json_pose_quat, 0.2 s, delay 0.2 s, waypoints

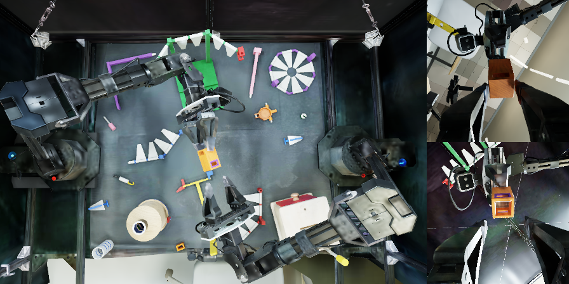R -68 -16 257, 95 31 4, -28 78 56, 46. L 18 12 259, -96 -29 -4, 13 -54 83, 32. Camera -20 6 857, 9 -2 -100, -1 -100 2
{"right": {"position": [-0.068, -0.016, 0.257], "rotation": [0.646, 0.098, 0.687, 0.319], "gripper": 0.046}, "left": {"position": [0.018, 0.012, 0.259], "rotation": [0.412, 0.679, -0.244, -0.557], "gripper": 0.032}}

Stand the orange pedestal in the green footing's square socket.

{"right": {"position": [-0.050, -0.010, 0.255], "rotation": [0.650, 0.102, 0.684, 0.316]}, "left": {"position": [0.017, 0.011, 0.259], "rotation": [0.409, 0.682, -0.248, -0.553], "gripper": 0.000}}
